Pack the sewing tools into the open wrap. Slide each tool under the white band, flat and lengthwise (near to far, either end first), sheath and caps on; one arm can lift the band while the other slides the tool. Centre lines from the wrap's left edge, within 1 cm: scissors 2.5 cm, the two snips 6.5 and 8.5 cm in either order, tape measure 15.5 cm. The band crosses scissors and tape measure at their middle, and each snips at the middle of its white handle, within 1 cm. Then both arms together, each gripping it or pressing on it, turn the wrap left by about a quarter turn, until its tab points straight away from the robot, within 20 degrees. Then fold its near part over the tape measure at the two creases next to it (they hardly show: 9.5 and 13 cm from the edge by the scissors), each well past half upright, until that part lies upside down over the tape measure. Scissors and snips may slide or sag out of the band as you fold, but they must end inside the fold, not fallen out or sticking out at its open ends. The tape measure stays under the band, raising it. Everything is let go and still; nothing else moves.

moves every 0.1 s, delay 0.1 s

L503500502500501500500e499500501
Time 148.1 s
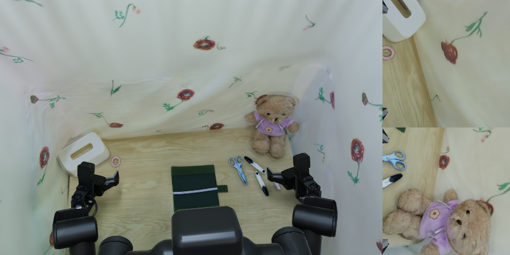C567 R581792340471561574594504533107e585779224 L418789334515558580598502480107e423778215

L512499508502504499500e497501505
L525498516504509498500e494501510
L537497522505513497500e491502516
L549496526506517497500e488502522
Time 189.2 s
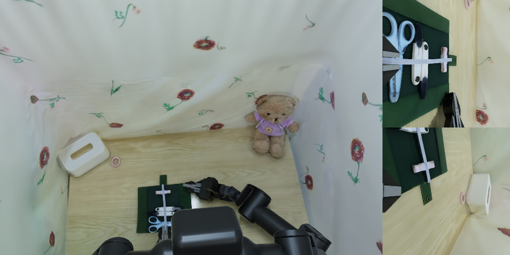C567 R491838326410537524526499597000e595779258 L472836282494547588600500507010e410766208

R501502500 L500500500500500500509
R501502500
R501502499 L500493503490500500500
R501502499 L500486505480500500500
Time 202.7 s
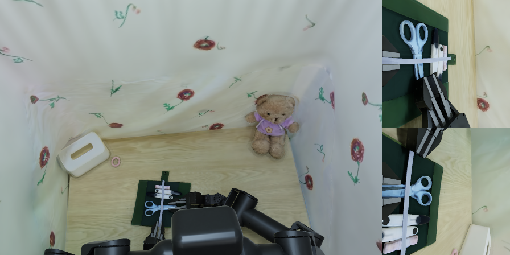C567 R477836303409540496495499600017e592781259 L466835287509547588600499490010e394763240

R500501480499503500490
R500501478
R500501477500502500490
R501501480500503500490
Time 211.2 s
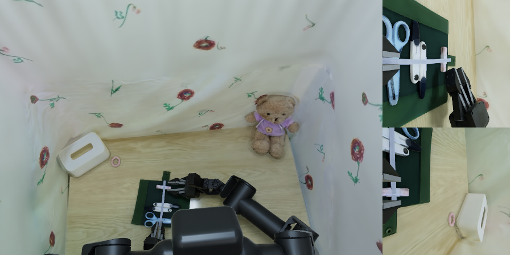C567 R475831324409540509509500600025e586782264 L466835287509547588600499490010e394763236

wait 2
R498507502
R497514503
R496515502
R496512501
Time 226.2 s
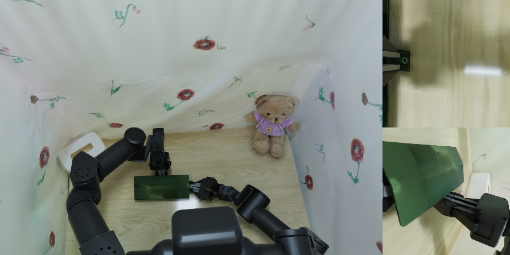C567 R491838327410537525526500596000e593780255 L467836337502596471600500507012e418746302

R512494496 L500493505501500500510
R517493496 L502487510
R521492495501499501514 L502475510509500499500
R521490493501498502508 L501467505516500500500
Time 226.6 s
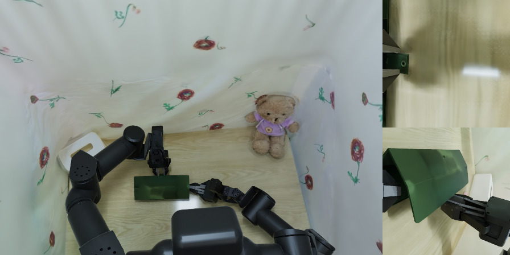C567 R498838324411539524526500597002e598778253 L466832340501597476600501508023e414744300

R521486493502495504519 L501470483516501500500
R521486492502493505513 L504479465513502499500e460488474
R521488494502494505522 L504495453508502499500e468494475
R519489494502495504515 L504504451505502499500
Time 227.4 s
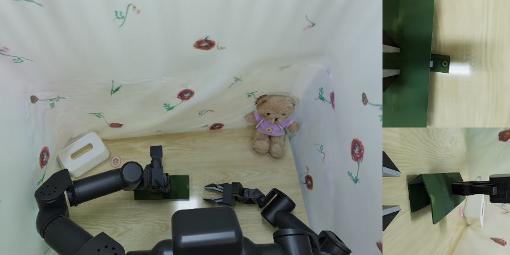C567 R513834317406532512512501599040e607773252 L468828320500600500600500507024e396742287

R497492503 L500510500
R497492503 L500507497
R497492504 L499494493
R497492504 L499483491
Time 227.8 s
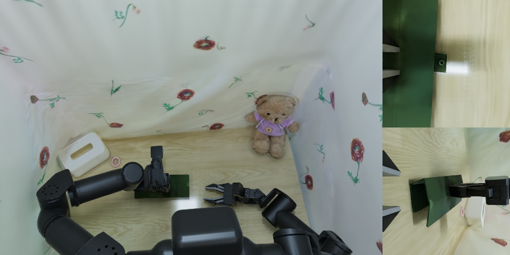C567 R513834317406532512512501599040e607773252 L468830322500600500600500508025e396743286

R498494503 L495473502506500500513e488483496
R498496502 L492468515513500500513e484480493
R499497502 L488471517515501500522
R499498501 L488474516514501500515
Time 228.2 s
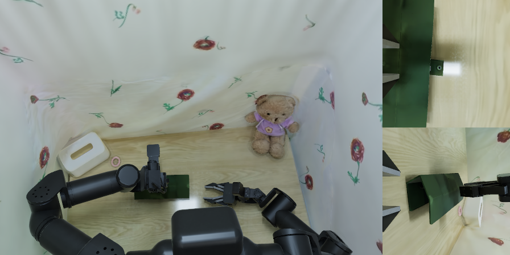C567 R513833318406531512513500599040e607773252 L464819324499599513600500507040e392737284

L494485509508500500510
L500493503
L502498500
L502499499
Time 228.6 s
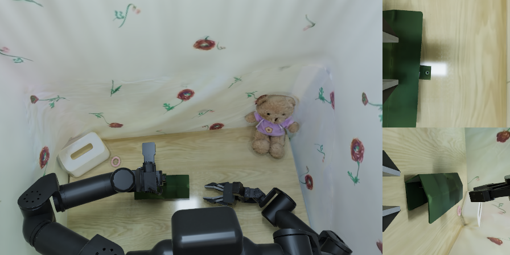C567 R513832318406531512513499599040e607773252 L462815327498598520600500508050e389735281

L502499500
L502499500
hold
hold
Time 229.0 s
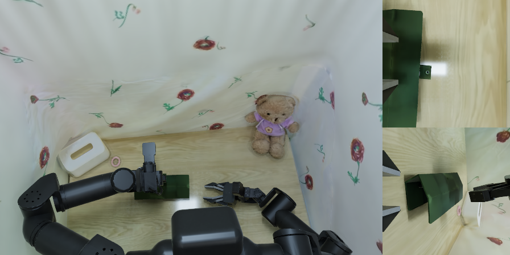C567 R513832318406531512513499599040e607773252 L462815327498598520600500508050e389735281

hold
hold
hold
hold
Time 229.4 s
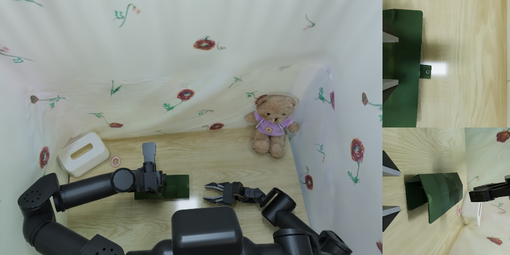C567 R513832318406531512513499599040e607773252 L462815327498598520600500508050e389735281

hold
hold
hold
hold
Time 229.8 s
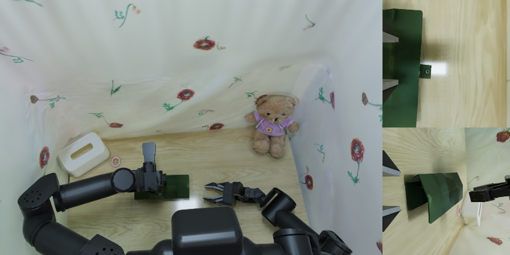C567 R513832318406531512513499599040e607773252 L462815327498598520600500508050e389735281

done
